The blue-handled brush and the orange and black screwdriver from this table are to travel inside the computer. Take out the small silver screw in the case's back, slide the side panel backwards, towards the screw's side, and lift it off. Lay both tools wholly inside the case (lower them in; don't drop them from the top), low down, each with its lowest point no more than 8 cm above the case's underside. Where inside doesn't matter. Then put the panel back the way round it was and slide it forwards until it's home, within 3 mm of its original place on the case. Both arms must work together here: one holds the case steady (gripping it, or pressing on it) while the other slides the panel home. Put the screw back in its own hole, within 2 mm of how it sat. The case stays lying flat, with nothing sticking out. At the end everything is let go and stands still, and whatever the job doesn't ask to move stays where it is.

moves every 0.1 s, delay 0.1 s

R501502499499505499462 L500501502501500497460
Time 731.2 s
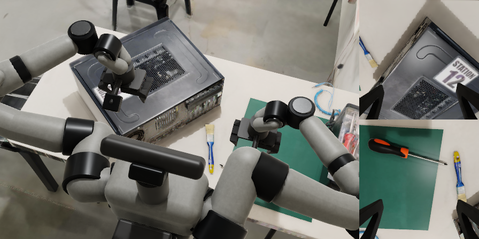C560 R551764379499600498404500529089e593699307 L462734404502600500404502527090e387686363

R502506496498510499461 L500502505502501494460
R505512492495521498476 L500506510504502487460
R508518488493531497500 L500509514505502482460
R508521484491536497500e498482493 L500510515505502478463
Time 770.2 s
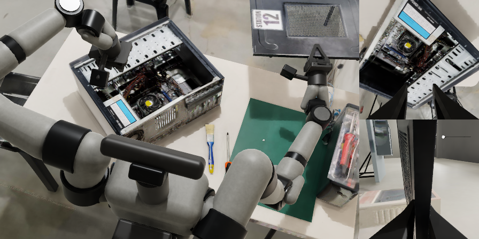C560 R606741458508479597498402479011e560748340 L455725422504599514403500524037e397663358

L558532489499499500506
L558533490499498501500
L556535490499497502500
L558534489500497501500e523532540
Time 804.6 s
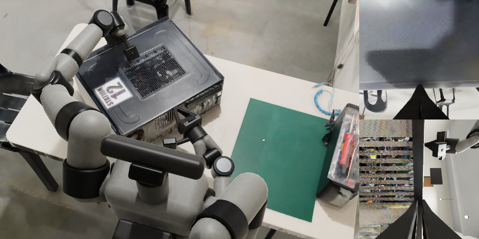C560 R495771419444499583501400500005e529770296 L441770488475590535418500443000e419706390

R496503504 L499503498
R498504502 L500503498
R498504501 L499504498
R498504501 L499503498
R498504501 L500503498
R498504501 L499504498
R498504501 L499503498
R498504501 L499503498
R498504501 L499504498
R498504501 L499504498
R498504501 L499504498
R498504501 L500503498
R498504501 L499504498
R501504497 L499504498
R504504494 L499504498
R517507488497502500500 L499503498
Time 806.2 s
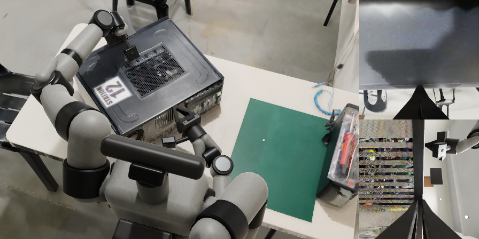C560 R494771420444499583501400499005e529770296 L441770488475590535418500443000e419706390

R530510484494504501500 L500504498
R544521489488508502515 L499504498
R553524497485511504515 L500503498
R561526503484513505509 L500504498
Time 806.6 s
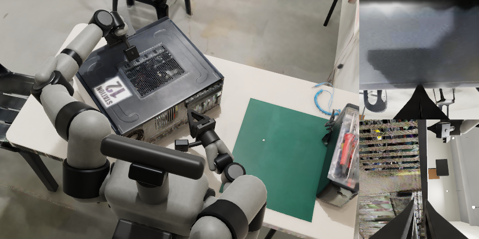C560 R509774417452505588505400509015e531769291 L441770488475590535418500443000e419706390

R562525504483513505500e511498497 L499503498
R557525504479516506500e504499496 L500504498
R552527503476518507500 L499504498
R542520503472524510500 L500504498
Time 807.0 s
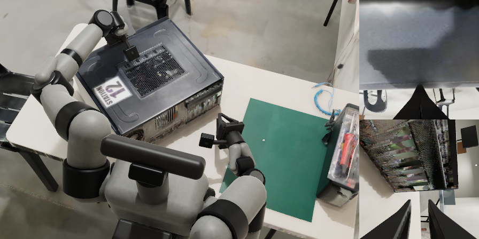C560 R534784419470527592518407533020e532769289 L441770488475590535418500443000e419706390

R536520501467528512500 L500504498
R528516500467529514500 L500504498
R531517500466530513500 L499503498
R531513503467530512500 L500504498
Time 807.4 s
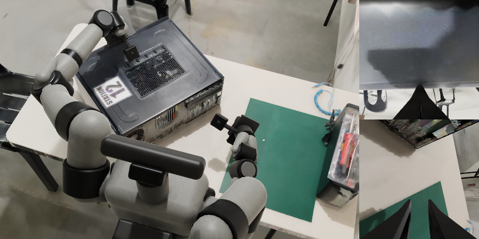C560 R549793418498566575551436558020e522770296 L441770488475590535418500443000e419706390

R532509506468530512500 L499504498
R530512505467529513500 L499504498
R528510506467529513500e514480580 L500504498
R527509504471526511500e473465588 L500503498
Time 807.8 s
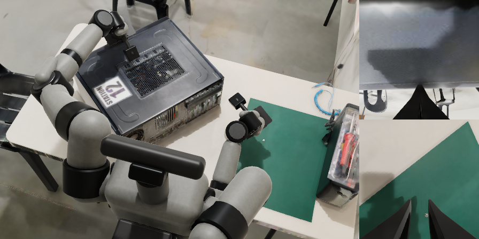C560 R562800418507595531584477549020e519768323 L441770488475590535418500443000e419706390

R524508503475523509500 L500503498
R505517496483515510500e469463557 L499504498
R491519496492505509500 L499503498
R500513492497502503500 L500504498
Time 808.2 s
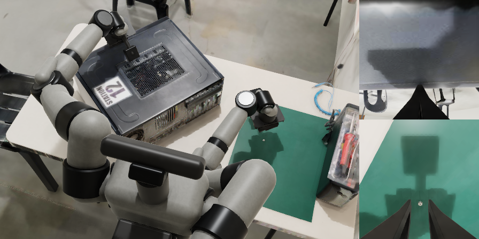C560 R571805418502600502596498528020e512755349 L441770488475590535418500443000e419706390

R503514488 L499504498
R499510494e505507492 L499504498
R499506495e505506494 L499504498
R498504496 L500504498
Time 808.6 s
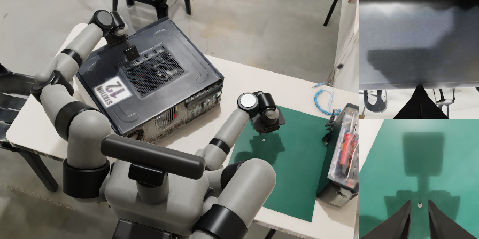C560 R572807416501600501596499526020e513756349 L441770488475590535418500443000e419706390

R497503497 L500503498
R497504497 L499504498
R497504497 L499504498
R498503498 L500503498
R498502498 L500503498
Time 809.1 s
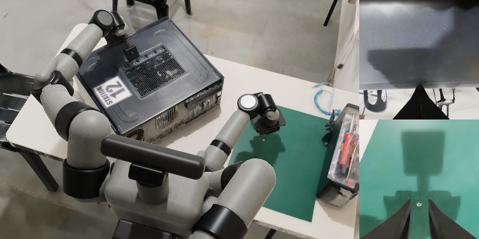C560 R572808415501600500596499526020e514756348 L441770488475590535418500443000e419706390

R499501499 L499504498
L499503498
L499504498
L500503498
L499504498
R500501499 L499504498
R501503497 L499504498
R502505494 L499503498
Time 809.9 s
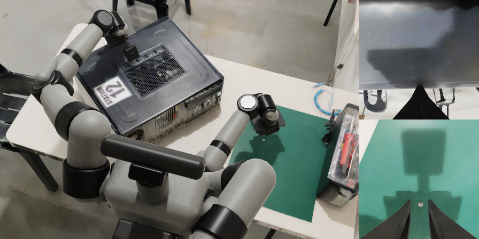C560 R572809414500600499596500526020e514756348 L441770488475590535418500443000e419706390

R504507493501500500500 L499504498
R503507496e505506492 L499503498
R504506497e505505494 L499503498
R504505498 L499503498
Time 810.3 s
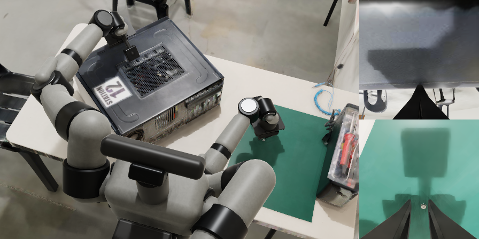C560 R572811413499600500596501527020e514757346 L441770488475590535418500443000e419706390

R501503501 L499504498
R501502500 L499504498
R502501500 L499503498
R502501500 L499504498
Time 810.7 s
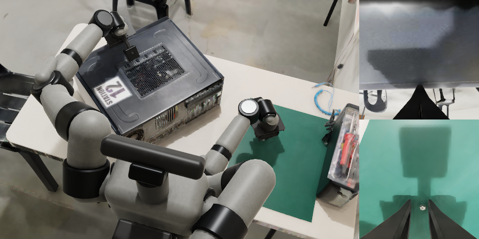C560 R572812413499600500596501527020e514758346 L441770488475590535418500443000e419706390

L499504498
L499504498
L499504498
L500503498
L499503498
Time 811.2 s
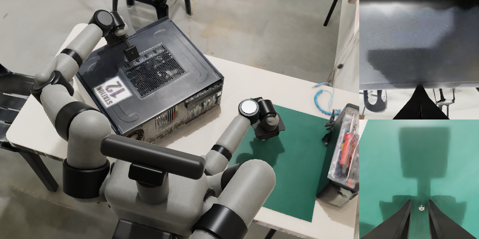C560 R572812413500600500596500527020e515758346 L441770488475590535418500443000e419706390

L499504498
L499503498
L499504498
L499504498
L499503498
R501500499 L500503498
R501500498 L499503498
R502500498 L499504498
R502500497 L499503498
R502500498 L499503498
R501500498 L499503498
L499503498
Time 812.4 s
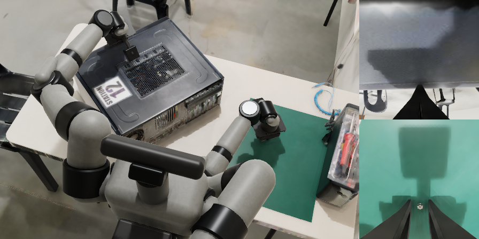C560 R573812412500600500596500526020e515758345 L441770488475590535418500443000e419706390

L499504498
L499503498
L499503498
L499504498
L499503498
L499503498
L499504498
L499504498
L499504498
L500504498
R500501500 L500504498
R500502500 L499503498
R500501500500500500495 L500504498
R500501501500500500495 L499504498
R500501501500500500495 L499504498
R500501501500499500495 L499503498
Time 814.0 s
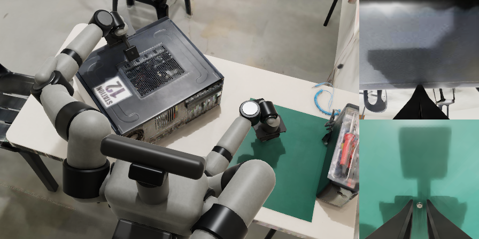C560 R573812412500600500597500526015e515759345 L441770488475590535418500443000e419706390

R499501501500499500495 L499504498
R499500501500500500495 L499503498
R499500501500500500495 L500503498
R499501501500500500495 L499503498
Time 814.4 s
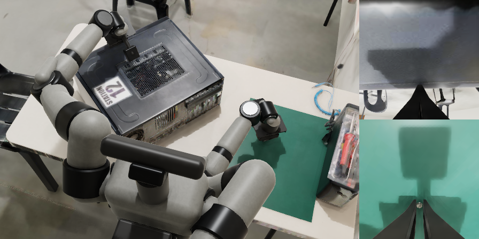C560 R573812412500600500597500526007e515759345 L441770488475590535418500443000e419706390

R499501500500500500495 L499504498
R499501500500500500495 L499503498
R499501500500500500495 L500503498
R499501500500500500509 L499504498
L499504498
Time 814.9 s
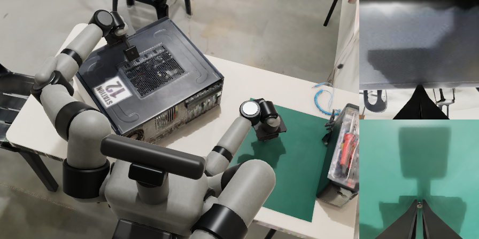C560 R573812412500600500597500526005e515759345 L441770488475590535418500443000e419706390

L499504498
L499504498
L500504498
L500503498
L499503498
L499503498
L499503498
L499503498
L499503498
L499503498
L499504498
L499504498
L499503498
R500497499 L499504498
R500493499 L499504498
R501483502501496499500 L499503498
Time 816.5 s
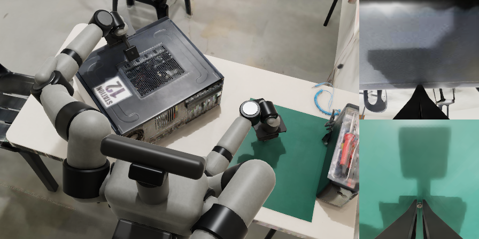C560 R573812412500600500596500526006e514758345 L441770488475590535418500443000e419706390

R503475504501493498500 L500503498
R505471514504479497500 L499503498
R507473521506466495500 L499503498
R512476523507457492500 L499504498
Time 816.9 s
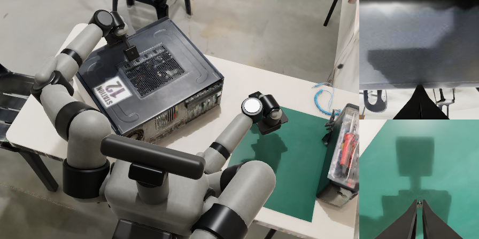C560 R574803416503600504587495549006e512758346 L441770488475590535418500443000e419706390

R514479523506452490500 L499503498
R517475525507451488500 L499504498
R520469529508452488500 L499504498
R512468524508457489500 L500503498
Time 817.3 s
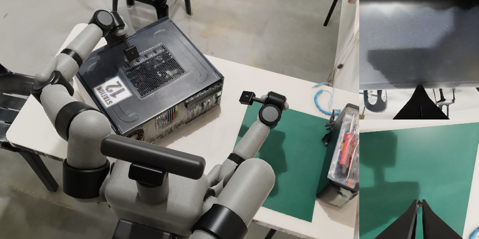C560 R576797427506598517533482593006e525762339 L441770488475590535418500443000e419706390

R503471517507462491500 L500504498
R481473499506477494500 L499504498
R466476482504491497500 L499503498
R449479471502495499500e555501440 L499504498
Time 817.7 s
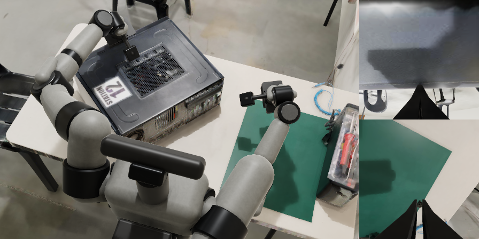C560 R571784432504595531488469594006e542761334 L441770488475590535418500443000e419706390

R454487462e553491447 L499504498
R453484463500500498500 L500504498
R447479467502499499500 L499504498
R447479466502499499500e536475483 L499504498
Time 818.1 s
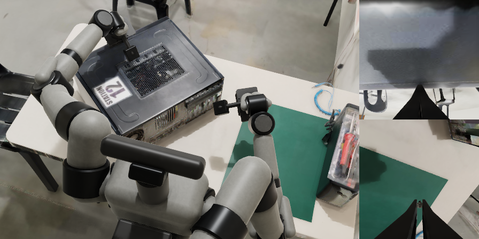C560 R548777419502595533486468594006e561757316 L441770488475590535418500443000e419706390

R451480467502499498500 L499504498
R453474472504499498500 L500503498
R463469468504501495500e547391545 L500503498
R458469469508501497500e517422541 L499503498
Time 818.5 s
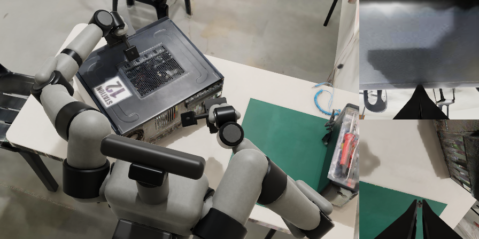C560 R524773406498595532485468593006e578736319 L441770488475590535418500443000e419706390

R447470472511499501500e497457537 L499504498
R447478488523494508500 L499504498
R447488499533490515500 L500504498
R453504494533489518500 L499504498
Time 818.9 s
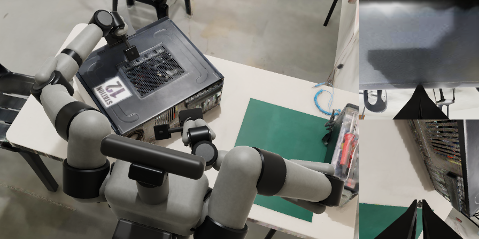C560 R503764397489583554484445582006e580721328 L441770488475590535418500443000e419706390

R453511493534489520500 L500504498
R454514491534489521500 L499504498
R454513492534489521500 L499504498
R458509496531490519500 L500504498
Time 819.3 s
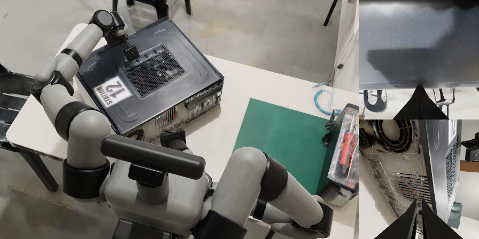C560 R484769395460539583493409540006e576736316 L441770488475590535418500443000e419706390

R457505498528491517500 L499503498
R468498506519495512500 L500503498
R477496512509497506500 L499504498
R486490512505499503500e483516494 L499503498
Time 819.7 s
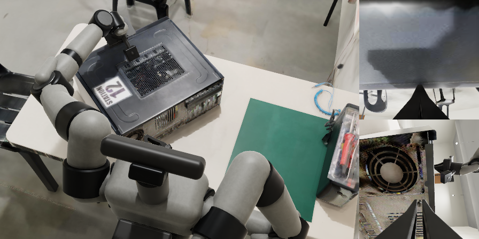C560 R471774395447505584508401510006e565750313 L441770488475590535418500443000e419706390

R492491511503500502500e487514490 L499504498
R494497501 L499504498
R495497498 L500504498
R498495501 L500503498
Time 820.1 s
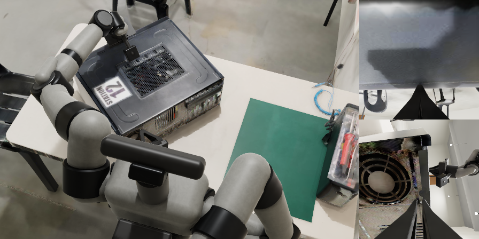C560 R469773398446501584510401507006e561754312 L441770488475590535418500443000e419706390

R498495501 L500503498
R498495500 L499504498
R499496500 L499503498
R499497500 L500503498
L499503498
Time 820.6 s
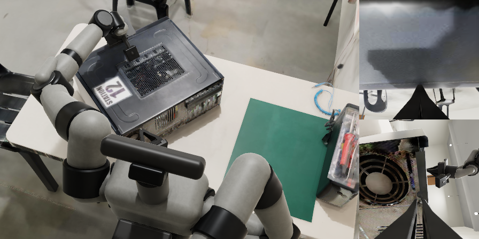C560 R468772399446500584510401507006e561754312 L441770488475590535418500443000e419706390

L499504498
L499504498
L499503498
L499504498
L499504498
R498499501500500500504 L499504498
R496499501 L500503498
R496499502 L499503498
R496501503e493506492 L499504498
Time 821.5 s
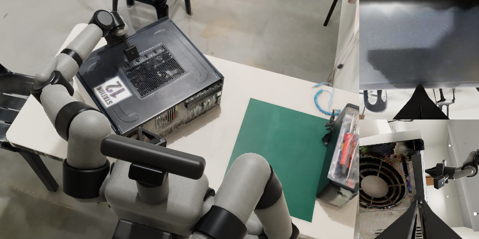C560 R467771399446500584510401506005e560754312 L441770488475590535418500443000e419706390

R496501504e492508491 L499503498
R497500504 L500503498
R497500503 L499504498
R498500503 L499504498
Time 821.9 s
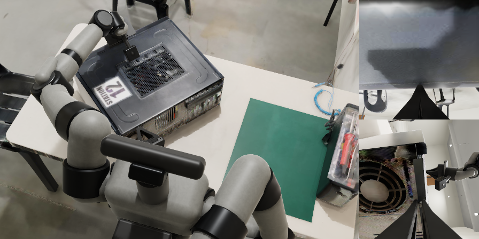C560 R466772400446501584510401507005e558756310 L441770488475590535418500443000e419706390

R498499502e496504495 L499504498
R499498502e496503494 L499503498
R499500501 L499503498
L499503498
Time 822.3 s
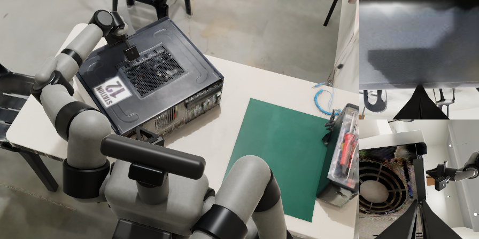C560 R466772400446500584510401506005e557757309 L441770488476590536418500443000e419706390

L499503498
L499503498
L499503498
L499503498
L499503498
L499503498
L499503498
L499503498
L499503498
R499499501489499515500 L499503498
R499499501479499530500 L499503498
R500499500477500536500 L499503498
R501499500477501536500e476514468 L499503498
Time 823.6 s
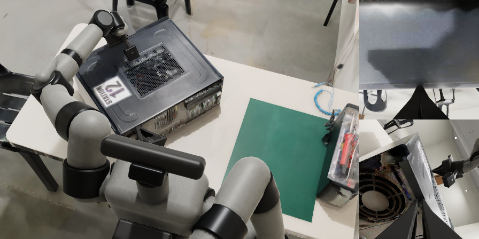C560 R465772401445501583536410525005e555759306 L441770488475590536418500443000e419706390

R501500500476501535500e472514464 L499503498
R501500499475502536500 L499503498
R501501498476501536500 L499503498
R501500499487500521500e490503488 L499503498e499501499
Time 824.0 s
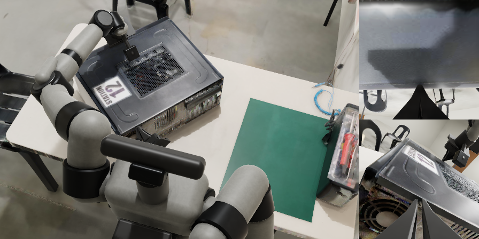C560 R466772401445501583573453549005e546763295 L441770488475590536418500443000e419706390

R500500499497500506500e501500500 L499503498e499501499
R501501499490500515500 L499503498
R501500498490500515500 L499503498
R500500498496500505500 L499503498
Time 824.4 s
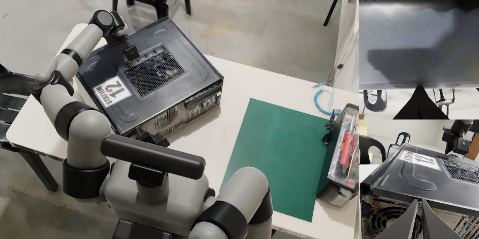C560 R466772401444501583581478554005e544764293 L441770488475590536418500443000e419706390

L499503498
L499503498
L499503498
L499503498
L499503498
L499503498
L499503498
L499503498
L499503498
L499503498
L499503498
R501499499 L499503498
R502500499 L500503498
R502499499500501501516 L499503498
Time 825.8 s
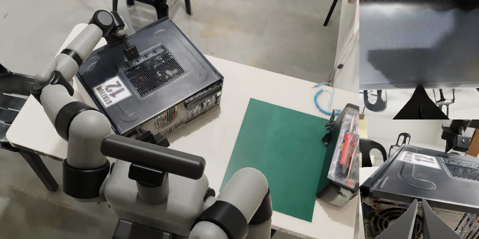C560 R466772401445501583581481555005e543764293 L441770488475590536418500443000e419706390

R501498499501501501516 L499503498
R501500499500500500510 L499503498
R501503500 L499503498
R501502500 L499503498
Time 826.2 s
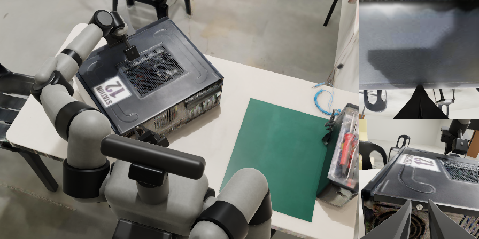C560 R466770401445500583582481554020e543764292 L441770488475590536418500443000e418706390

L499503498
L499503498
R502501498 L499500498
R503501496 L500497498
R507500491 L500487498
R510500486e505495483 L500479497
R513501482500501500527e507493479 L503465495
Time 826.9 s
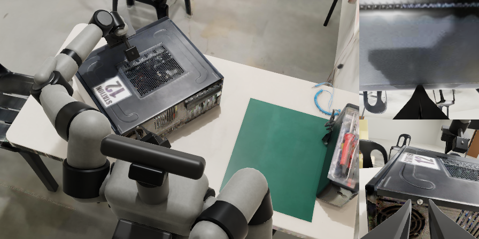C560 R468770398445500583582481554020e546763290 L441770487476591534418499443000e418705389

R512502479500500500527 L506453493
R510502483499500500515 L510444491503500500540
R509501489 L509441490504499500540
R504500495 L503453493504499501540
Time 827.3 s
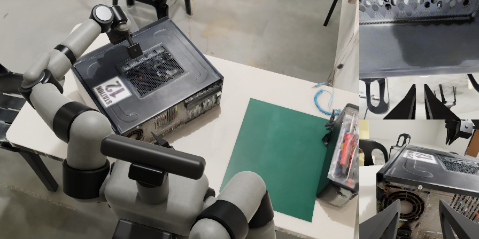C560 R472771391445501583582481554046e549760284 L446758480477592532417499445020e413700387

R502501499e496500494 L501465497503499501540
Re494501495 L499477500502499501540
L498484502502499501531
R499498500 L499487503502499501514
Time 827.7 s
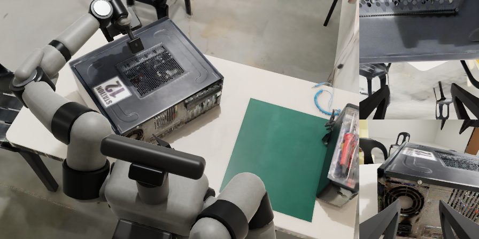C560 R473772390445502584582482554046e550759282 L447750478476591534417499445081e410696385

R500498500 L499486503
L499486503
L499486504
L499488504
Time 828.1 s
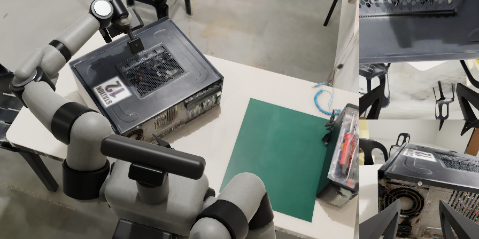C560 R473771390445501583582481554046e549759282 L447749478476591534417499444090e410696385

L499493502
L499497501
L499498501
hold
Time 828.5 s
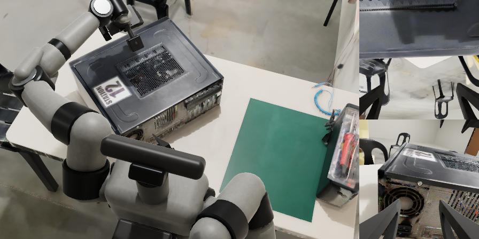C560 R473771390445501584582481554046e549759282 L446747479475590535417499444090e410695385

hold
hold
hold
hold
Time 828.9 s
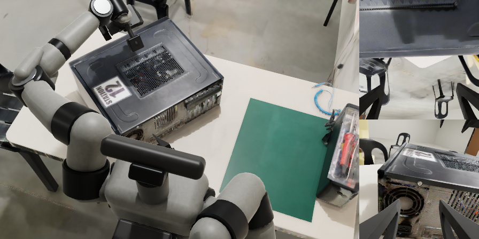C560 R473771390445501584582481554046e549759282 L447747479475590535417499444090e410695385

hold
hold
hold
hold
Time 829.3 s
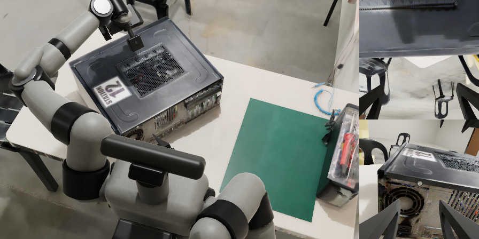C560 R473771390445501584582481554046e549759282 L447747479475590535417499444090e410695385

hold
hold
hold
hold
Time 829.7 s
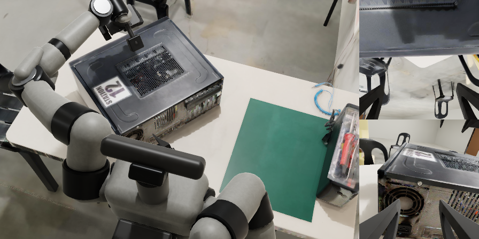C560 R473771390445501584582481554046e549759282 L447747479475590535417499444090e410695385

done
